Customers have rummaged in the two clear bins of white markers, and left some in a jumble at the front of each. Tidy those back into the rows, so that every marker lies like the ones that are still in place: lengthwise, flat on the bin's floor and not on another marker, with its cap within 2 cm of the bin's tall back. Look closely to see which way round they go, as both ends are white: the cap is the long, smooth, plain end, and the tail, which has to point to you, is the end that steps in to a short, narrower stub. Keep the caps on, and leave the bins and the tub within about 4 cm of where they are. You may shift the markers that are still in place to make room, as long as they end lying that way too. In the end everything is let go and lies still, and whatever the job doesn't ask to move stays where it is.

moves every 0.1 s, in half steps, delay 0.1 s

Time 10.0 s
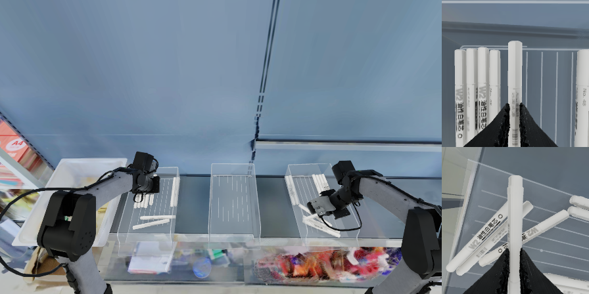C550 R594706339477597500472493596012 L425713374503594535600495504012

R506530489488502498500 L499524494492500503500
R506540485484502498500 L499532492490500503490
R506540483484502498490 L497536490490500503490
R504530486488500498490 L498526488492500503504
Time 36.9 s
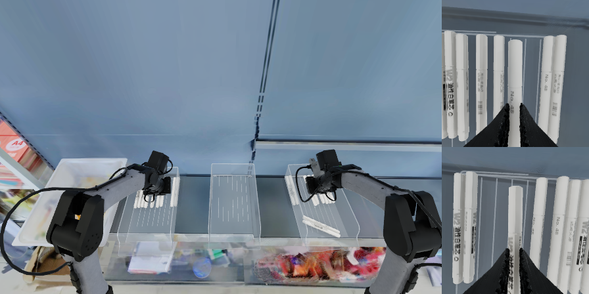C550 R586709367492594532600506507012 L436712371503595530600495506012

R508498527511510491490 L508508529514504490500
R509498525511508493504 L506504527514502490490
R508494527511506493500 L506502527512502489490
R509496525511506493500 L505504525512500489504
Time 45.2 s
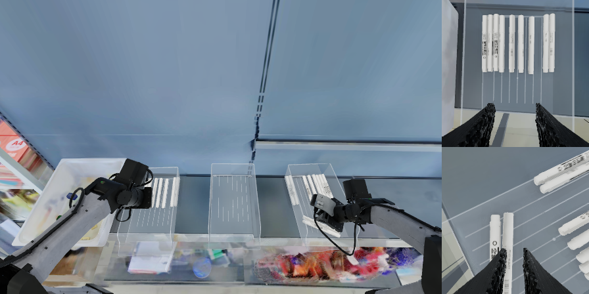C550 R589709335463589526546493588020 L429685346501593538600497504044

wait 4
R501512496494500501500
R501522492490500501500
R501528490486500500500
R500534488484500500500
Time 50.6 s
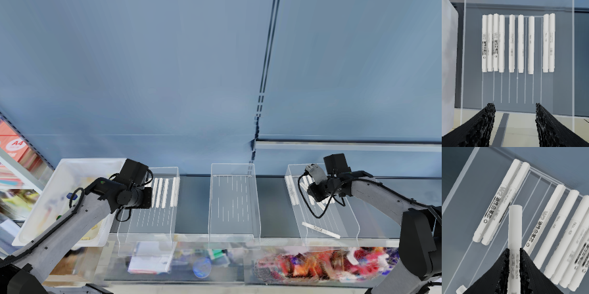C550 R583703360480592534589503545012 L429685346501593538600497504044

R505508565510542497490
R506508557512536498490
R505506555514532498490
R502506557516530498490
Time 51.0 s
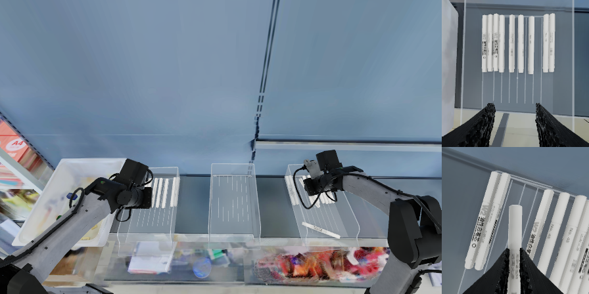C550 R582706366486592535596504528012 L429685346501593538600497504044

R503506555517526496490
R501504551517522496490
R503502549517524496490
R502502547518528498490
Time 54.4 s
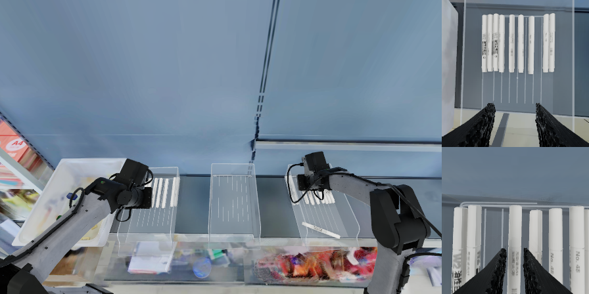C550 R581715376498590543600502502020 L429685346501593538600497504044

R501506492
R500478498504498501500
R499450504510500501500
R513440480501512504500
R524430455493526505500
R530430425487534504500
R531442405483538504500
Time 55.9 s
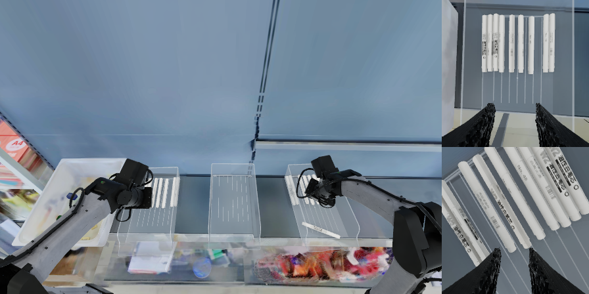C550 R584705359504595530577517438043 L429685346501593538600497504044

R514484474505634537500
R514486443497614522500
R516488413488592511500
R513492393484568500500
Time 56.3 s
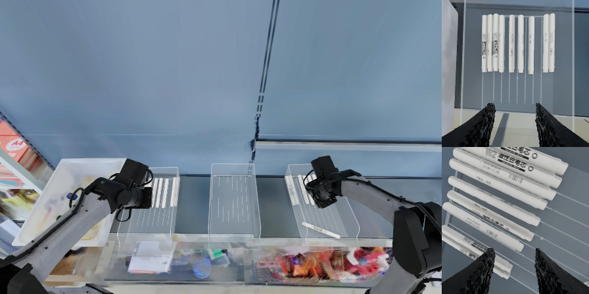C550 R585705358506596529530526408043 L429685346501593538600497504044

R513492389482552496500
R516494401485540492500
R518494414487534492500
R519494424487528490500
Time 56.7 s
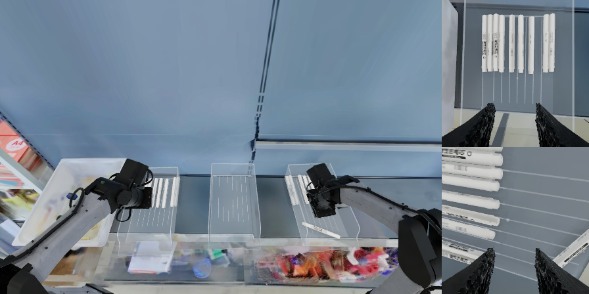C550 R584706348509597522513521403043 L429685346501593538600497504044

R517494434487526490500
R516494442487524488500
R518494444487522488500
R518496444487520488500
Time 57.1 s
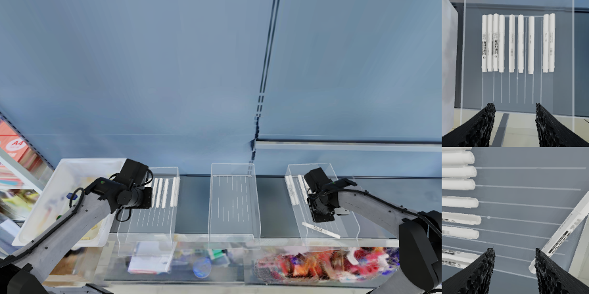C550 R583707344512598518504518402043 L429685346501593538600497504044

R520498444486520488500
R520502444486520488500
R520502446486518488500
R521502450486514488500
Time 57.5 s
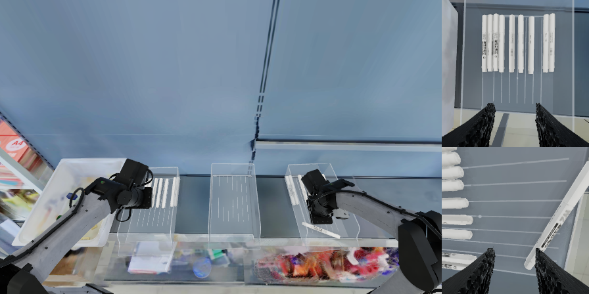C550 R582707342513598516496517402043 L429685346501593538600497504044

R525500453486510488500
R526500457486506488500
R526500457486506488500
R526500459487504488500
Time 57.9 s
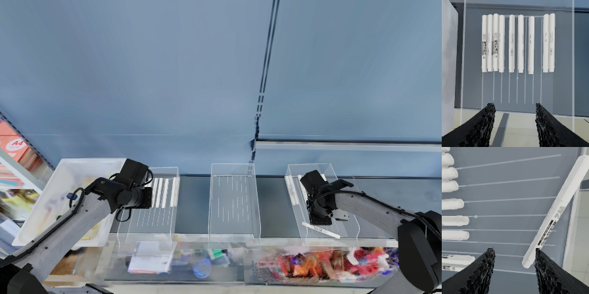C550 R582707341513598515494516402043 L429685346501593538600497504044

R526500459487504488500
R521500463489504488500
R516496474491502493500
R508492483495502495500
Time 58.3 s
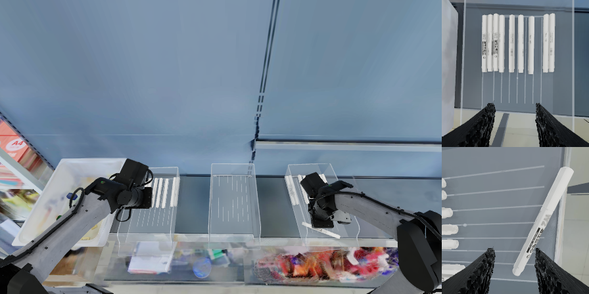C550 R584708338518598511493512401043 L429685346501593538600497504044

R505492493
R502492498
R500494502
R497494506
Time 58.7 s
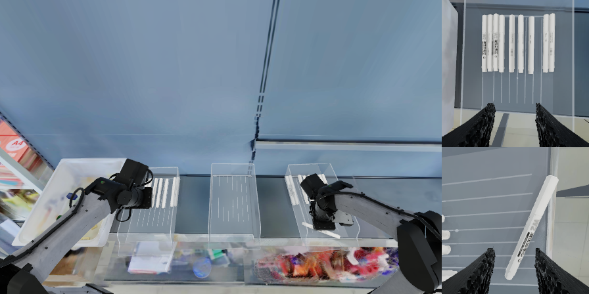C550 R585708336520598508492509401043 L429685346501593538600497504044

R497496506
R497498504
R497498504
R497498504
R497498504
R497498504
R497498504
R497498504
R497498504
R497498504
R497498504
R497498504
R500510500498500500500
R501520496494500497500
R503528494490498497500
R503534492489500494500
R503536490487500494500
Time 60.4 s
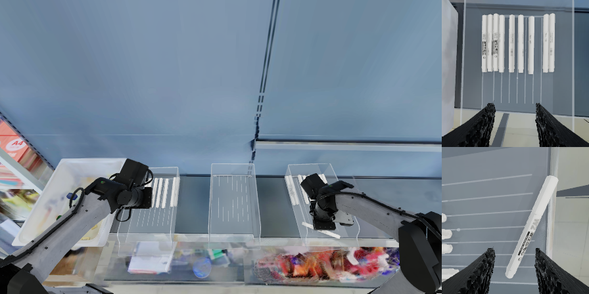C550 R585708336520598507492509401043 L429685346502593538600497504044

R503538490487498494500
R503536490487498494500
R503536490487498494500
R503536490487500494500
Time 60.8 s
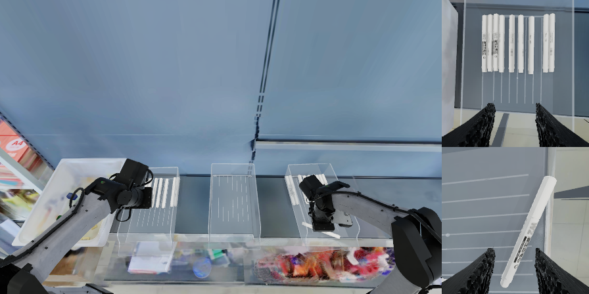C550 R585711335521598504492506400043 L429685346502593538600497504044

R503528492490500497500
R501522494492498497500
R501520496494500497500
R501520496494498497500
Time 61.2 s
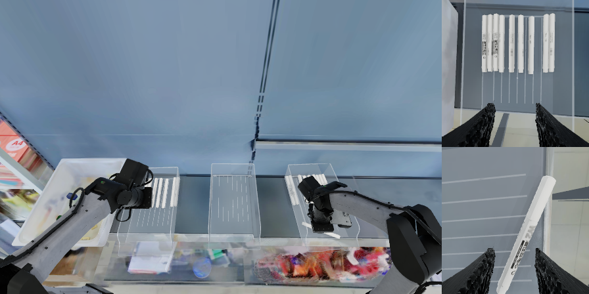C550 R586713334522597502492504400043 L429685346502593538600497504044

R501520496494500497500
R501520496494500497500
R503516496
R500510500
R500504502
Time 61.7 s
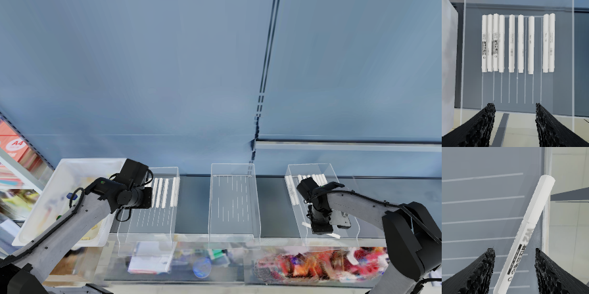C550 R586715334523597499492501400043 L429685346502593538600497504044

hold
hold
hold
hold
hold
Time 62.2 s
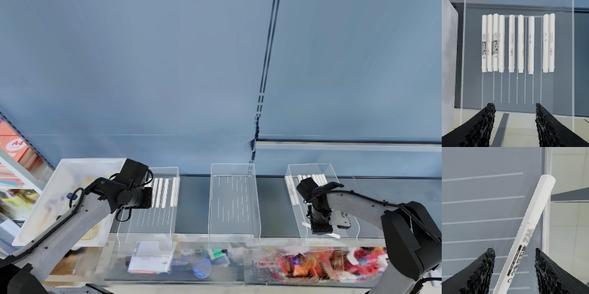C550 R586715334523597499492501400043 L429685346502593538600497504044

hold
hold
hold
R500500500500500500464
R500500498500500500464
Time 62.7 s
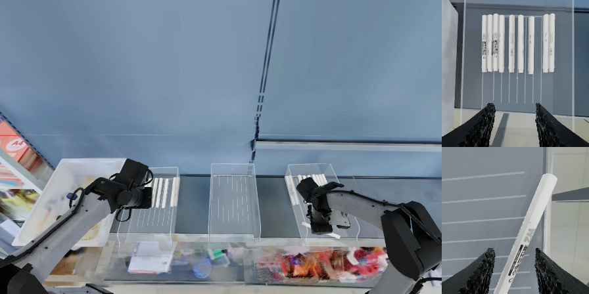C550 R586715334523597499492501400034 L429685346502593538600497504044

R500500498500500500483
hold
hold
hold
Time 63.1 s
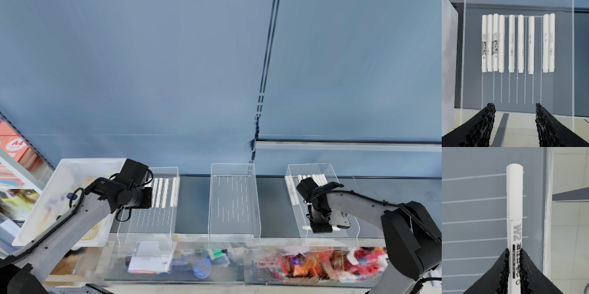C550 R586715334523597499492501400012 L429685346502593538600497504044

R497472508509500505490
R493444519521500509490
R500426540524486519504
R508416560523474525500
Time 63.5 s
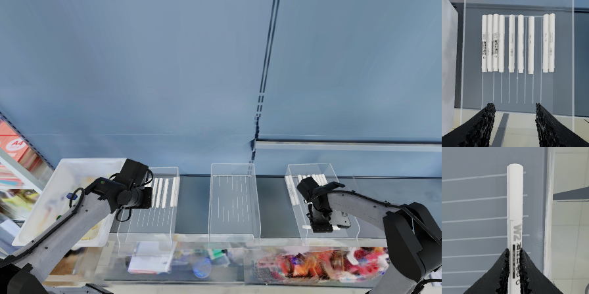C550 R585711335521598505493506400012 L429685346502593538600497504044

R509430580519466527500
R504448591515462526500
R491460592513460526500
R485478563504426515500
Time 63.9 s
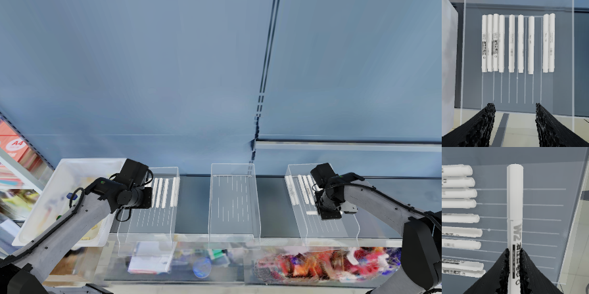C550 R588702346512598514502514401012 L429685346502593538600497504044

R485492534496392501500
R484498512493366491500
R486496510494354485500
R490494513494348483500
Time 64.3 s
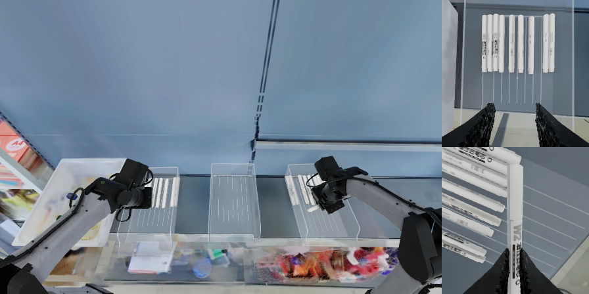C550 R587701349506599515547511412012 L429685346502593538600497504044

R490494513494344483490
R486496542501376494504
R478498572507408505500
R475498593512436516500
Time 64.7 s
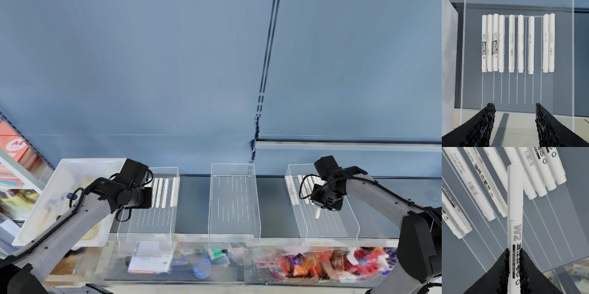C550 R586702348505599514591501458012 L429685346502593538600497504044

R467504592515452520490
R460506585519460521490
R455508577519466521504
R458504569519472521500
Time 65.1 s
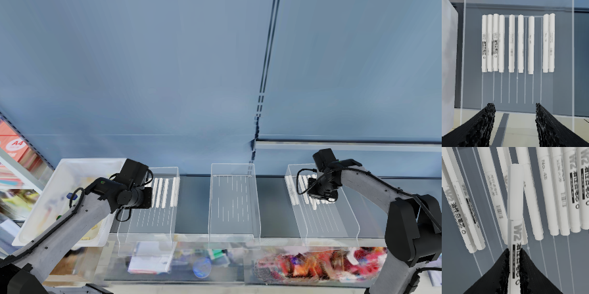C550 R584706358497599516598507481012 L429685346502593538600497504044

R463498564518478519500
R466496556520478519500
R467496548520480519500
R468498542518480519500
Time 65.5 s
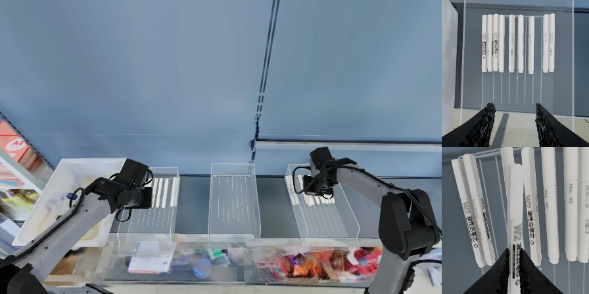C550 R581707363491598519599511488012 L429685346502593538600497504044

R471500536518480517500
R474506531516480516500
R474506529514480516500
R477510523512482516500
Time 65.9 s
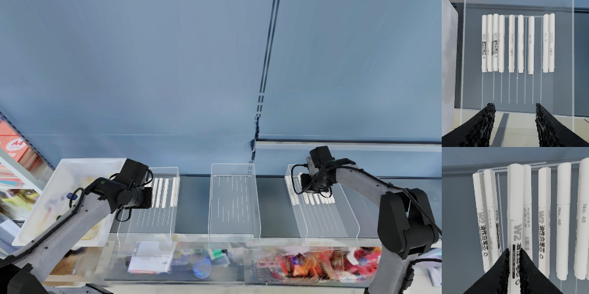C550 R579707366486596524599515496012 L429685346502593538600497504044

R481510518508486513500
R486506512509490511500
R488504511507492511500
R489504509507494511500
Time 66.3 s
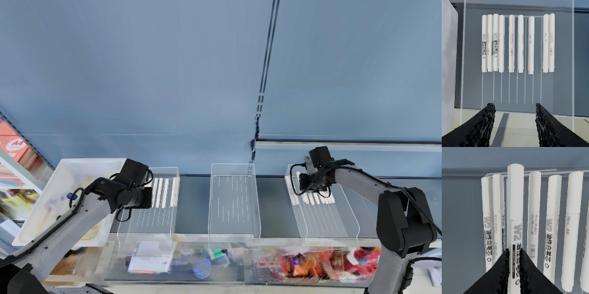C550 R577708367483595525598517500012 L429685346502593538600497504044

R488502511507494511500
R493500509505494509500
R497498508503496505500
R497498506
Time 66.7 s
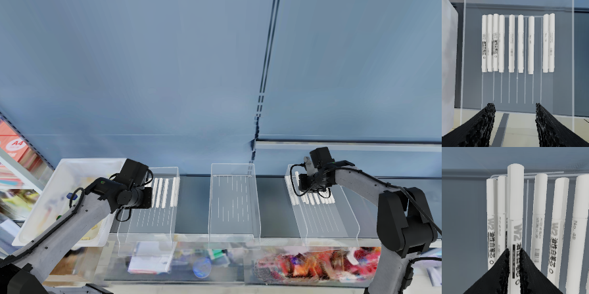C550 R576709368479594527598521502012 L429685346502593538600497504044

hold
hold
hold
hold
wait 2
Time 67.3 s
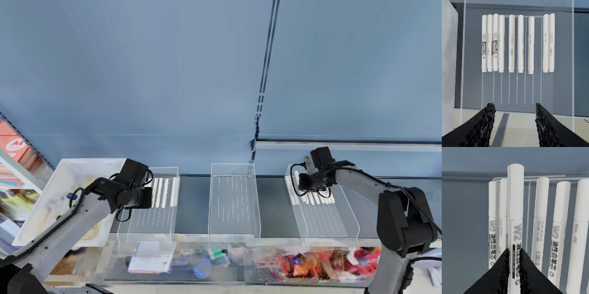C550 R576709368478594527598522503012 L429685346502593538600497504044

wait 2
R503512496496502499500
R505528495492502499500
R505534493490502499500
R505534493490500499500
R505518497494500499500
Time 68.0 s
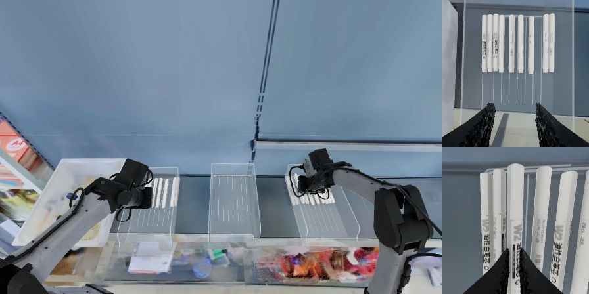C550 R577714367479595523598521502012 L429685346502593538600497504044

R502508498
hold
hold
R502498500500502500514
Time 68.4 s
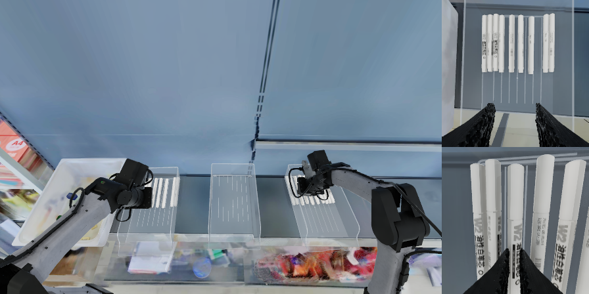C550 R577715367479595522598521502012 L429685346502593538600497504044

R502498500500502500508
hold
hold
hold
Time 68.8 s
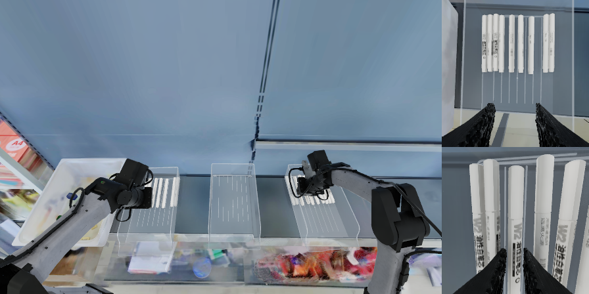C550 R577715367479595522598521502020 L429685346502593538600497504044

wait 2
R501470508506500501500
R500442514514500502500
R505418505516500498500
R509396493519502493500
R520376470520502489500
R530378446516502484500
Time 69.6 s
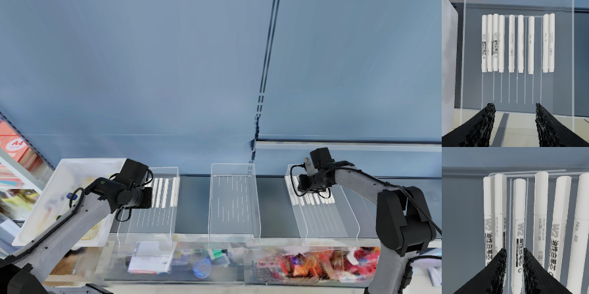C550 R577707368479594528598521503020 L429685346502593538600497504044

R541396419509502479525
R548414404505502476525
R551430394503502476513
R552436388503500476500
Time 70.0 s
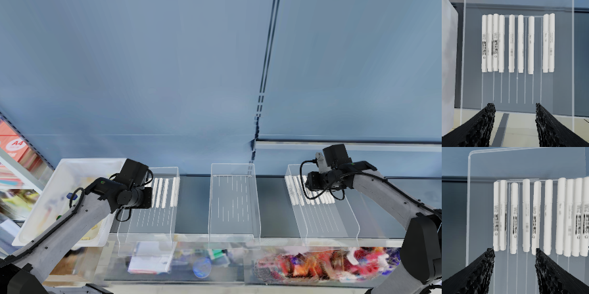C550 R582689358486592537599514502044 L429685346502593538600497504044

R543454411503500478500
R531472438500500482500
R522490457498500484500
R517498462498498484500
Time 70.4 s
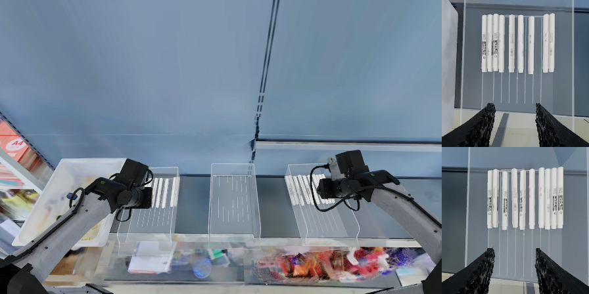C550 R587683349492591540600509501044 L429685346502593538600497504044

R515494462500498486500
R515484464504498486500
R514484472504498488500
R511488475501498490500
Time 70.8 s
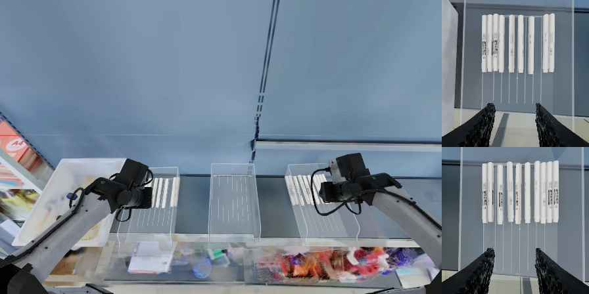C550 R588683346494592540600506501044 L429685346502593538600497504044

R509494479499498492500
R507494479499498492500
R507494479499498492500
R507494481499498492500
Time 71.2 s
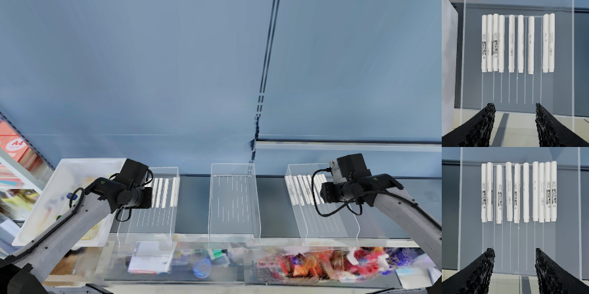C550 R588683346495591540600505501044 L429685346502593538600497504044

R506494483501498494500
R506496489
R503500494
hold
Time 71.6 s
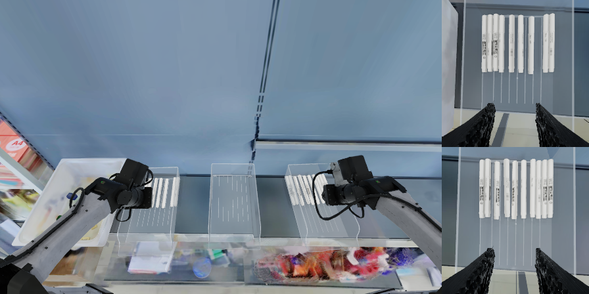C550 R589682343497591540600502502044 L429685346502593538600497504044

hold
hold
hold
hold
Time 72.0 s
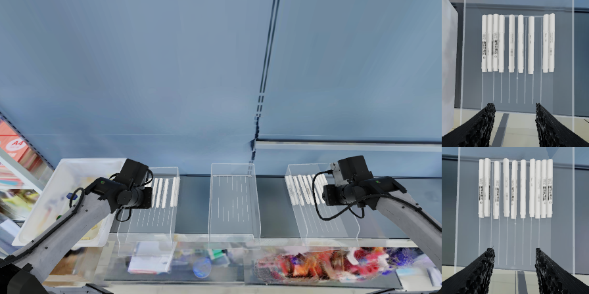C550 R589682343498591540600502502044 L429685346502593538600497504044

hold
hold
hold
hold
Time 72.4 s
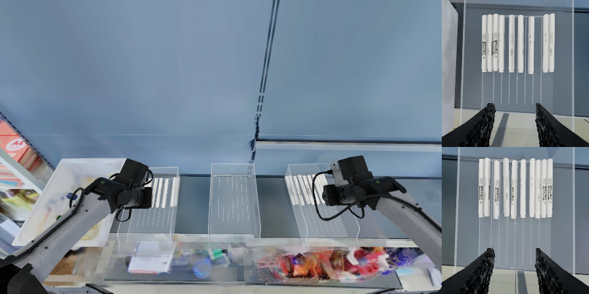C550 R589682343498591540600502502044 L429685346502593538600497504044

hold
hold
hold
hold
